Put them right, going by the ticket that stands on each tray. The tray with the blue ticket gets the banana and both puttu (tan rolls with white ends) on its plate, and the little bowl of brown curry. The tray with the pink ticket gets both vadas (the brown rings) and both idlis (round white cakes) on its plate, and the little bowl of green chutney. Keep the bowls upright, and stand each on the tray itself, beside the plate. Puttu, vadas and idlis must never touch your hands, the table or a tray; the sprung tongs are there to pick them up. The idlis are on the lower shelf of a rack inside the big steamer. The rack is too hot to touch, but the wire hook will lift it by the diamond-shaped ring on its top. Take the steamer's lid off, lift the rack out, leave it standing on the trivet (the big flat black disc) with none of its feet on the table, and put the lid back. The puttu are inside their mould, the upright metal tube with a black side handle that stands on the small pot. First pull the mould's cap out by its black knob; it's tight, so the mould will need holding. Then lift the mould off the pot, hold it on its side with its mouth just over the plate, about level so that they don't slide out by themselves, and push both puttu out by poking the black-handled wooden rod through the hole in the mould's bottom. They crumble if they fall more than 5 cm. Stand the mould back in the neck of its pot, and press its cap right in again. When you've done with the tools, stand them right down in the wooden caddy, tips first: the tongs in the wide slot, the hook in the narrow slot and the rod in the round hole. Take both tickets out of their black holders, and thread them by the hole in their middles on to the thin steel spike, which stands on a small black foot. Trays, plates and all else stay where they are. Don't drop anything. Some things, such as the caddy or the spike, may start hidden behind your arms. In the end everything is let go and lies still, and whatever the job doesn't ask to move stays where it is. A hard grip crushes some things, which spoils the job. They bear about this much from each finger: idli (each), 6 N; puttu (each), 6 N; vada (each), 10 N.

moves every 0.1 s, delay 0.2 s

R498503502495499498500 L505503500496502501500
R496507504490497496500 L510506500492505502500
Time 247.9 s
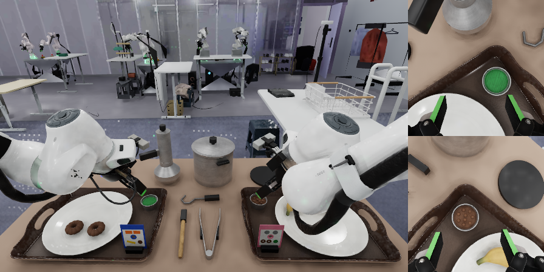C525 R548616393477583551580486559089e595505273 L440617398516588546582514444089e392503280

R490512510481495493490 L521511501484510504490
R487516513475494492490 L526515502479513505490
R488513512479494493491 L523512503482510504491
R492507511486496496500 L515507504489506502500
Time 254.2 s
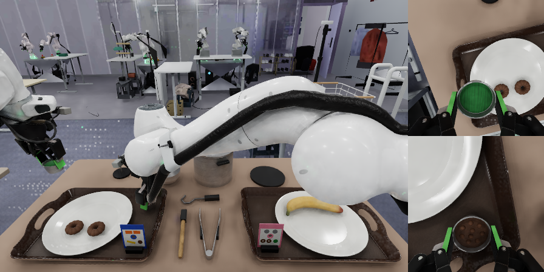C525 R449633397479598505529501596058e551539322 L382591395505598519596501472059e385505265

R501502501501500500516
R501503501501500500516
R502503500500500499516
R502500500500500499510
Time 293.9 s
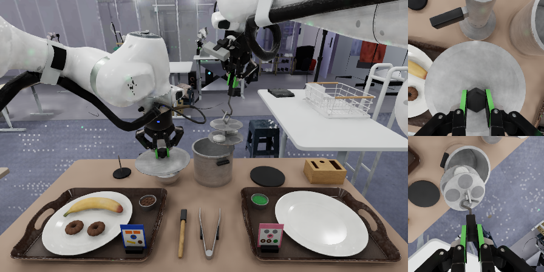C525 R527540434489595530431471567017e579514307 L465586400495597525598501520030e399504286

R538503496498519504490
R538503497498519504490
R537509498497519503490
R535514498497518502490
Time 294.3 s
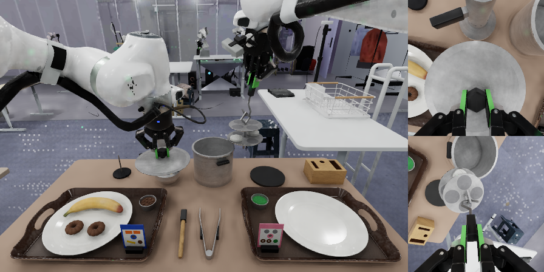C525 R544541432491595530456469584017e584511302 L465586400495597525598501520030e399504286

R531522501495516501490
R530525502495515501490
R524530503494512501490
R519533504494510501490
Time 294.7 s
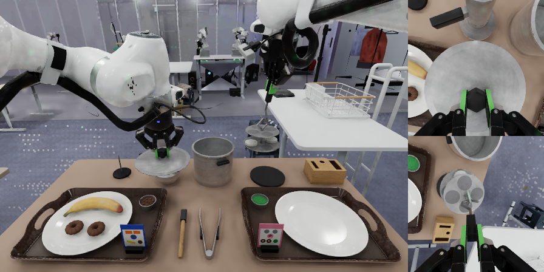C525 R557549432496597525479474594017e586510301 L465586400495597525598501520030e399504286

R512535506494507500490
R509534507494505499490
R503533506494503499490
R501531505494501499490
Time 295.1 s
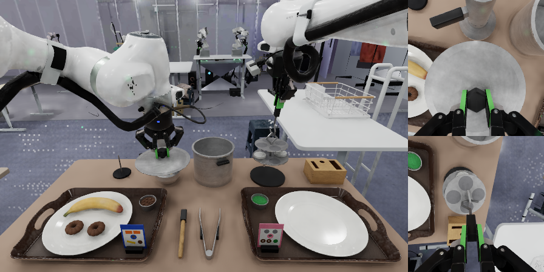C525 R563563434499599517490483598017e586512306 L465586400495597525598501520030e399504286

R499527504496500500490
R499524503497500500490
R500519502
R500517501
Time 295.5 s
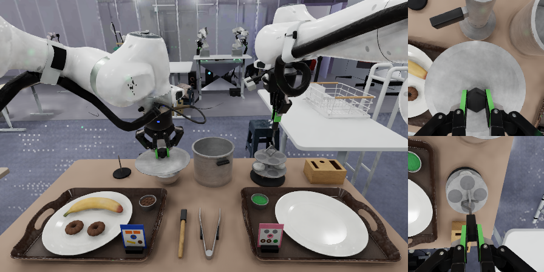C525 R564575436500599511492489599017e584515311 L465586400495597525598501520030e399504286

R500512500
R501511498
R501507498
R500505498
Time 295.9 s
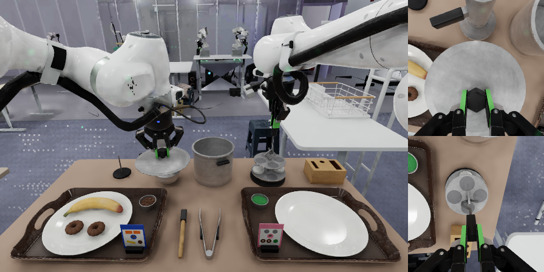C525 R563580437500599510491490599017e584515312 L465586400495597525598501520030e399504286

R500503498
R500503499
R501502499
R501502499
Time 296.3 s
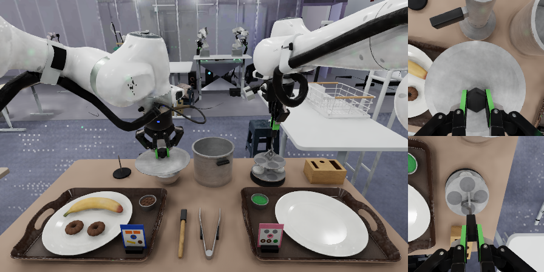C525 R563581437500599510491490599017e584515311 L465586400495597525598501520030e399504286

R501502499
R501502498
R500502499
hold
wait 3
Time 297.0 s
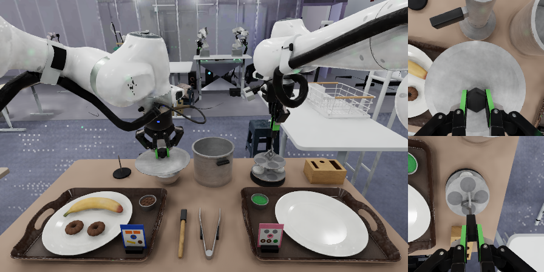C525 R563582437499599510491490599017e584515311 L465586400495597525598501520030e399504287

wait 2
R501501498499500500490 L504500499501503500490
R502501496 L509501499501506500490
R503502490 L521502508500509499490
R503502485 L528502518500511500490
R503501480 L538502535499510499490
R502499480 L540503542499509500490
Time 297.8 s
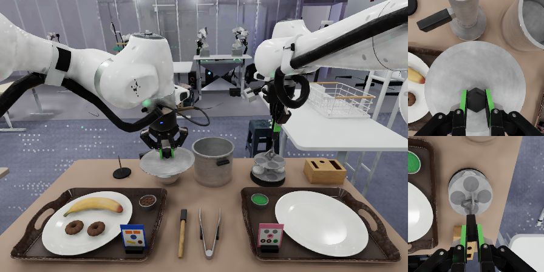C525 R564582433499600509491491599017e585514309 L472587402498597526600500507030e402505292

R502490481502500500490 L540502548500508500490
R503481483504500500490 L539502548500507501490
R503472485506500501490 L539501548500506500490
R502470487507500501490 L538501550499506500490
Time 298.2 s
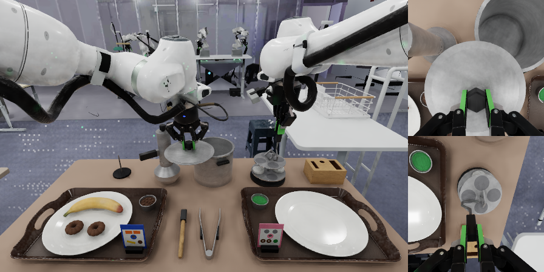C525 R565578426499599512491488599017e588510300 L489589421502596526600500495030e413513310

R502478492505500501490 L534504546499506500490
R501487495503500501490 L530507540499504501490
R500496500 L520511525500503500490
R500499500 L512513515
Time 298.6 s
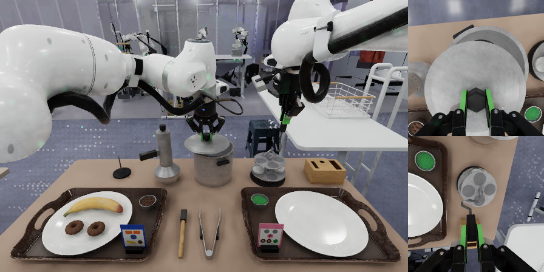C525 R566568422497598519491481598017e592507292 L503592439504597525599500487030e423527327

L502512505
L500509502
L499505500
L499503500
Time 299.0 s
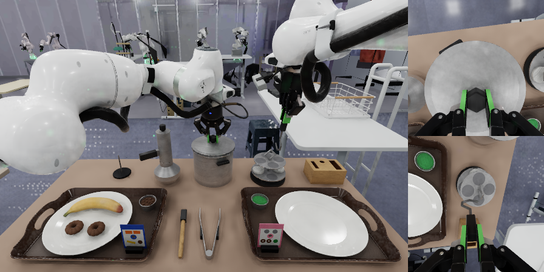C525 R566568422497598519491480598017e592507291 L507597443504597525599500485030e428535333

L499501500500500500523
L499501500500500500523
L499501500500500500523
L499502499499500500515
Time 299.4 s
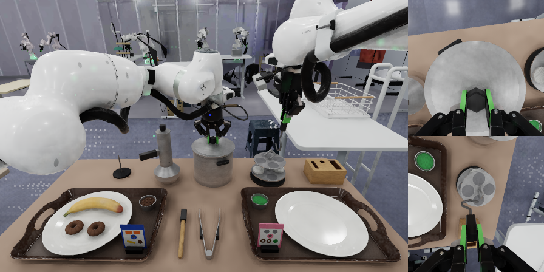C525 R566568422497598520491480598017e592507291 L507597443504596526599500485038e427534332

L499503499499500500506
L499503499
L500502499
hold
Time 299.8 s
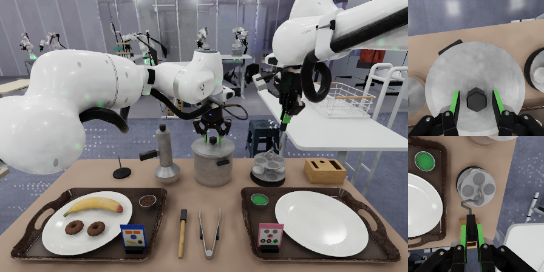C525 R566568422497598519491480598017e592507291 L506598443504597526599500485053e427534332

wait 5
R508504503499501499490 L499496499
R516507506498501499490 L499491498
R535515513495503499490 L498478494
R546520519493504500490 L497470490
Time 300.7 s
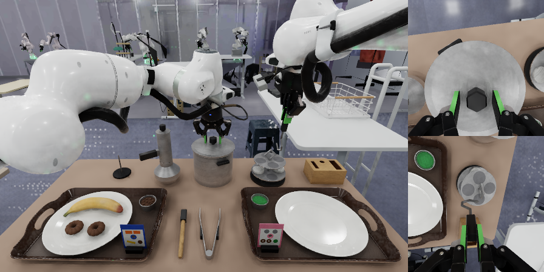C525 R569570422498598518492482598017e592508294 L506597443505597526599499485053e427533332

R556523523492505500490 L486466486
R555524523493505500490 L476470484499501501500
R552522521493504499490 L458478481499503501500
R550521520493504499490 L448484478499504501500
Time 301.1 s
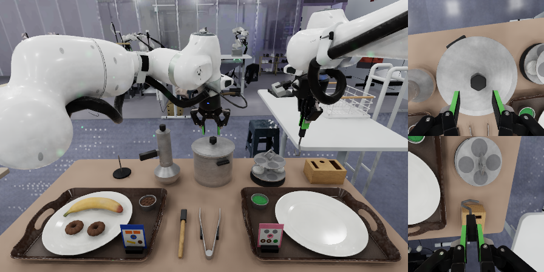C525 R591579430500600508500492600017e592511304 L502584438504597525599500484053e422526326

R535514516494503500490 L441490475499503500504
R522508511496502500490 L440492475500503500500
R506501504 L441494476500504500509
L441495476500504500505
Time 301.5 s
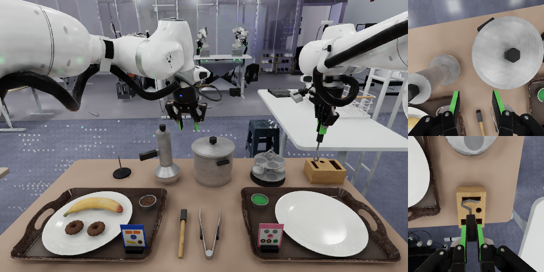C525 R608586436502600500505499600017e592516315 L478577429504597524598501479057e410513313

L442495476499503499508
L442496477499503500505
L443498477499504500510
L443499477500504500505
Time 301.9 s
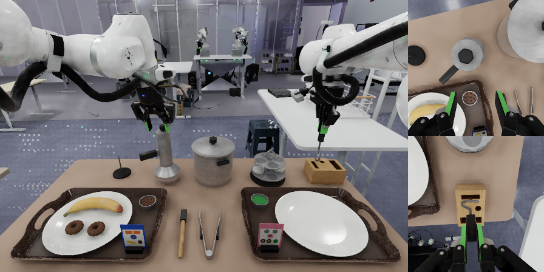C525 R608586436502600500505500600017e592517316 L453575420505597522597501474067e400506296

L442499476500503499510
L441499476500503500505
L442500476499503500508
L443502477499503500500
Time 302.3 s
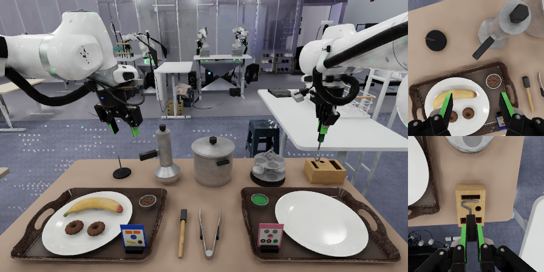C525 R608586436502600500505500600017e592517316 L429574411506597522595501470077e393503281

L441502477499504499508
L440503476500504500505
L440504475500504500506
L439505475499504500500
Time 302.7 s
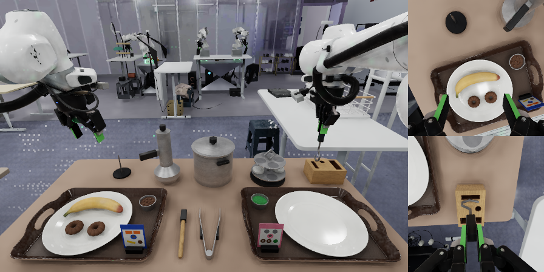C525 R608586436502600500505500600017e592517317 L404575402507598521594500465087e388504269

L439506475499504500500
L439507477499504500500
L446509478500503500500
L449509480499503500500
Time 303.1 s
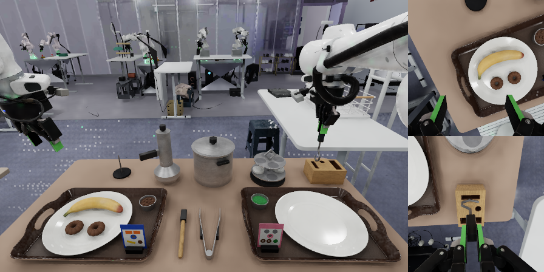C525 R608586436502600500505500600017e592517317 L378577392508598520591500459089e384505261

L464506486
L477504491499502500500
L492502496
L497501498
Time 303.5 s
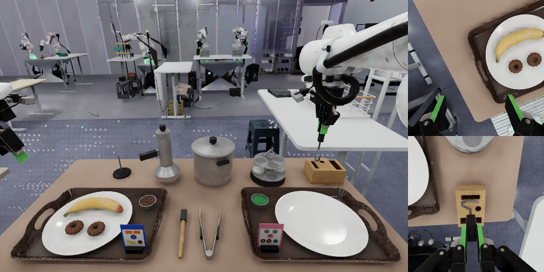C525 R608586436502600500505500600017e592517317 L362580386509598519590500456089e383506258

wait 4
R501504500
R501508500
R502515501
R501519501
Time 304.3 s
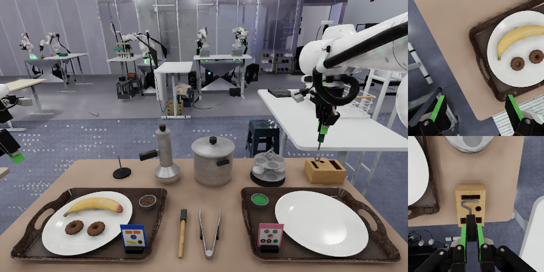C525 R608587436502600499505500600017e592518317 L362581385509598518590500456089e382506258

R501520501
R500520501
R500519503498500500490
R500520505495500501490
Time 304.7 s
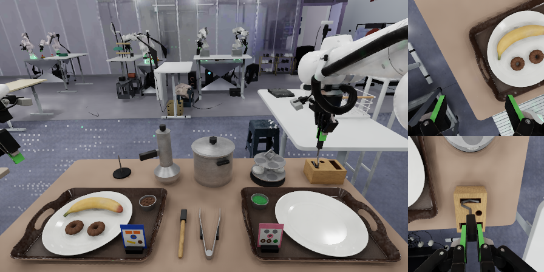C525 R609595437502600500505500600018e592519319 L362581385509598518590500456089e382506258

R501517509493500501490
R501512509493500500490
R500506507494500500490
R500505505495500500490
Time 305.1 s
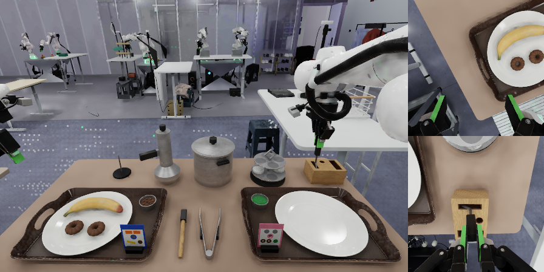C525 R609603439501600491505509599018e592524326 L362581385509598518590500456089e382507258

R501504505495500500490
R501505506495500500490
R499504506495500500490
R500503504
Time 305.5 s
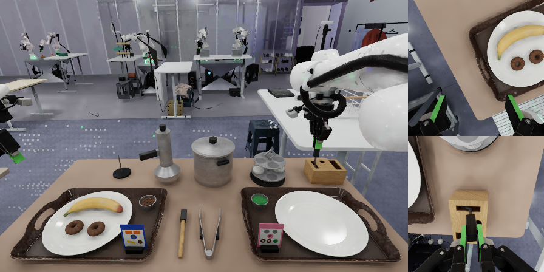C525 R609605441501599483505517598018e592531333 L362581385509598518590500456089e382507258

R500505503498500500490
R500506503497500500490
R500506503497500500519
R500506502498500500519
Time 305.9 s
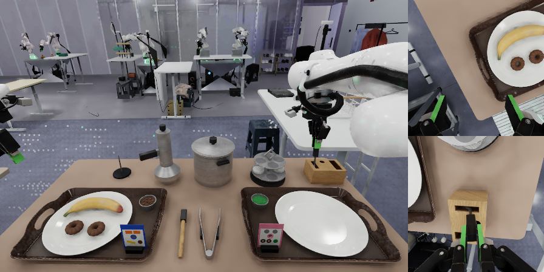C525 R609605442501598480505520598018e592536337 L362581385509598518590500456089e382507258

R500506500500500500519
R500501501501500500510
R499498500
hold
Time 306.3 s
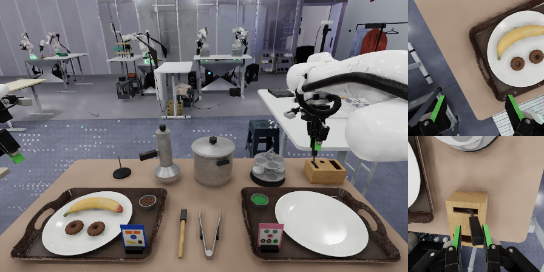C525 R609607443500598478505522597037e593539339 L362581385509598518590500456089e382507258

hold
hold
hold
hold
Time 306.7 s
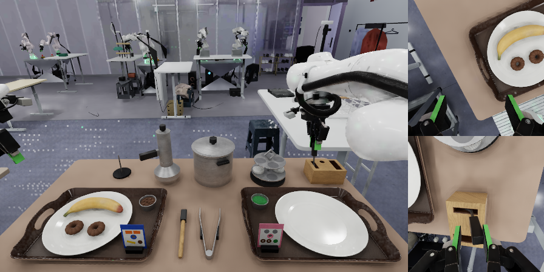C525 R609607443500598478505522597037e593538339 L362581385509598518590500456089e382507258

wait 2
R500495501
R501490502
R499478503
R498471504500502500500
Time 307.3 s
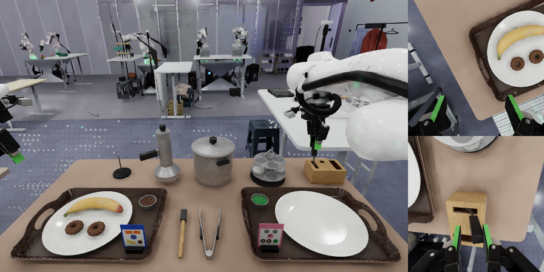C525 R609605443501598479505521598037e593538339 L362581385509598518590500456089e382507258

R489472498502505499500
R482478491504507499500
R470487477506511498500
R465491469508515498500
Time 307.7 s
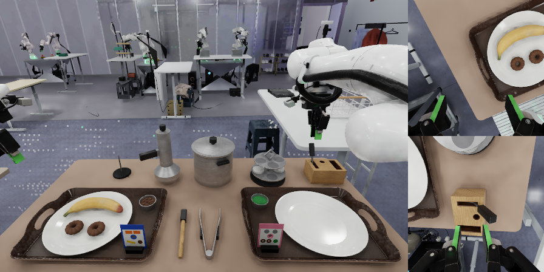C525 R605594443500598482511518598037e592535335 L362581385509598518590500456089e382507258

R458496462510517498500
R455497460510518498500
R452498458510519498510
R453499459511519499510
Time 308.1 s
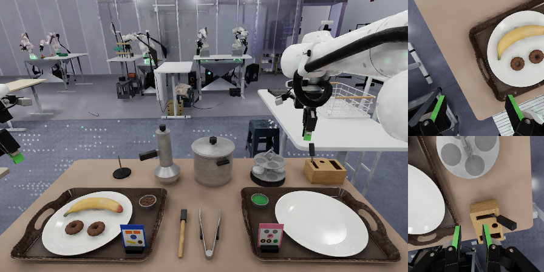C525 R588590429500600494536505593037e589517314 L362581385509598518590500456089e382507258

R453502459511518500514
R453504458511518501506
R452506459510518501510
R452507459511519502505
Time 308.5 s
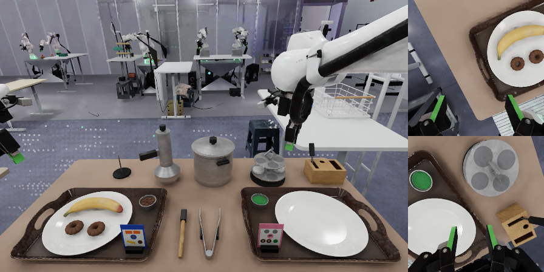C525 R567590412501600509560492579053e592507292 L362581385509598518590500456089e382507258

R452510459511519503511
R453512459511518503506
R453516459510518504511
R452517461511518504505
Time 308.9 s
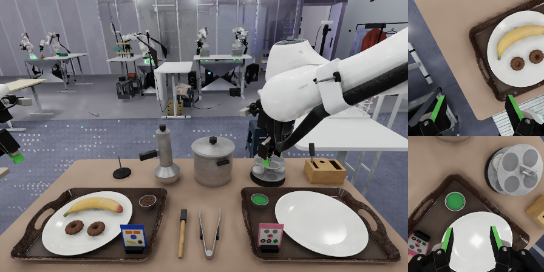C525 R546594394501597524580485558065e597505278 L362581385509598518590500456089e382507258

R454520462511517505510
R455523462511517506505
R457527464511517507505
R458528467511517507500
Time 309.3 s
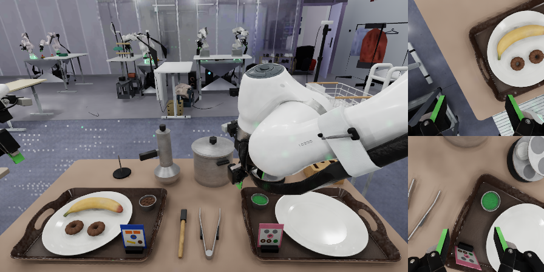C525 R526602378501593538593485533075e596505270 L362581385509598518590500456089e382507258

R461530471510516507500
R464532474510515507500
R470532479509513507500
R473530481508511507500
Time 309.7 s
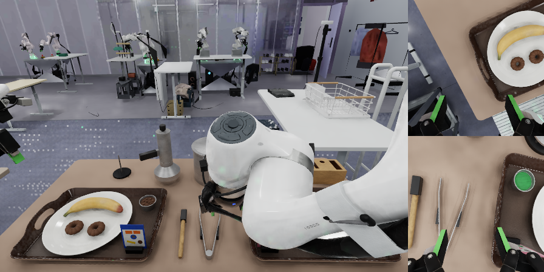C525 R509615364502587550599493508076e591505270 L362581385509598518590500456089e382507258

R482520490505507505500
R487512495504504503500
R494502501502502501500
R497500501
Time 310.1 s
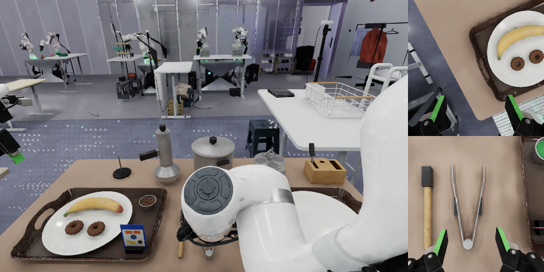C525 R501625357502583556600500496076e585505274 L362581385509598518590500456089e382507258

R499499502
hold
hold
hold
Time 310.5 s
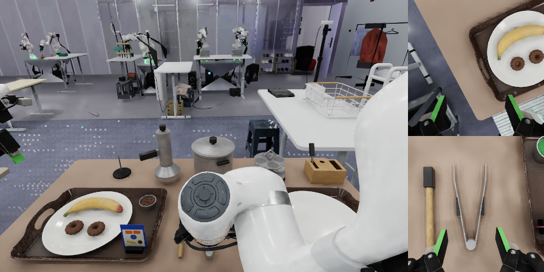C525 R501625357502582557600500496076e584505275 L362581385509598518590500456089e382507258

hold
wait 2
R500504503
R500508506
R499513512
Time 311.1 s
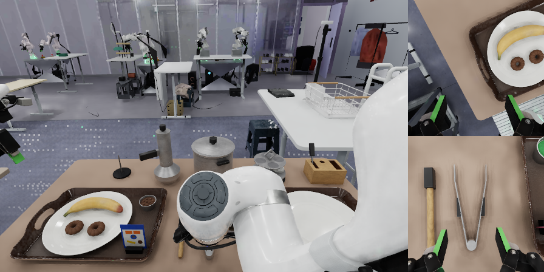C525 R501625358503582557600500496076e584506276 L362581385509598518590500456089e382507258

R499515513
R499514512
R499508507
R499505506
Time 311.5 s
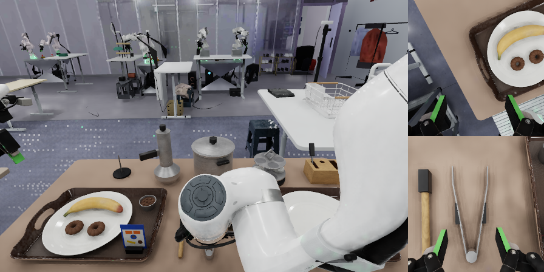C525 R501631362503582557600499496076e581506281 L362581385509598518590500456089e382507258

R499506506
R500508506
R499507506
R500504505
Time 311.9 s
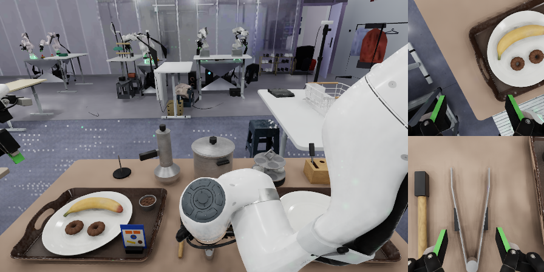C525 R501634364503582557600499496076e580507285 L362581385509598518590500456089e382507258

R499503503
R499504503
R499504503
R500503502501501501476
